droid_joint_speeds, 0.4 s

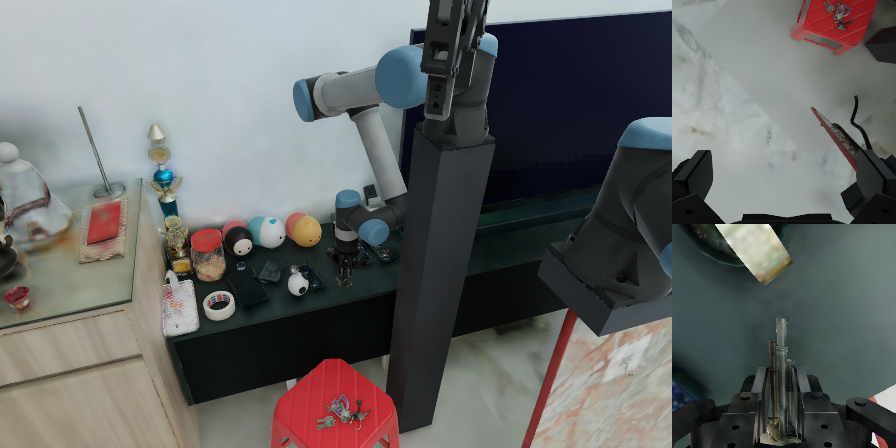R joints -253 23 106 -219 -90 48, 202 -445 199, 1 -1 -100, -85 52 -1, 14. L joints -205 -116 115 -89 -89 17, 334 249 1057, 1 1 -100, -66 -75 -1, 85. Camera 562 623 1212, -24 -77 -59, -96 29 0

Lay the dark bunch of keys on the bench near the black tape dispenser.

[0.01, 0.00, 0.00, 0.00, 0.00, 0.00, 1.00, 0.00, 0.00, 0.00, 0.00, 0.00, 0.00, 0.00]
